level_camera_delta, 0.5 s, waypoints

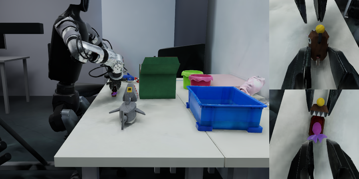R -94 222 1113, -12 76 64, 98 0 20, 21. L -101 237 1179, 1 32 -95, -100 1 -1, 26. Camera 272, 0 20 98, 100 0 0

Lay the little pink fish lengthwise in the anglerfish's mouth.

R500493505503499501499 L500500500500500500494
